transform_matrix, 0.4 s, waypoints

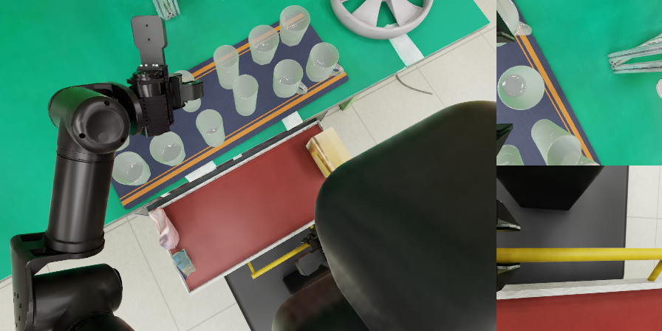R 17 -44 -236, 5 32 -95, 100 3 6, 31. L 508 103 166, 53 -24 -82, -41 -91 0, 86. Camera 156 105 828, 17 -9 -98, -47 -89 0
right matrix: -0.047 0.998 0.045 0.017 0.948 0.030 0.316 -0.044 0.314 0.058 -0.948 -0.236; gripper: 0.031
left matrix: 0.744 -0.412 0.527 0.508 -0.334 -0.911 -0.241 0.103 0.579 0.003 -0.815 0.166; gripper: 0.086

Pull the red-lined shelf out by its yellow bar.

right matrix: -0.045 0.998 0.033 0.004 0.950 0.033 0.309 -0.047 0.308 0.045 -0.950 -0.237; gripper: 0.030
left matrix: 0.742 -0.415 0.527 0.508 -0.337 -0.910 -0.243 0.099 0.580 0.003 -0.814 0.165; gripper: 0.085
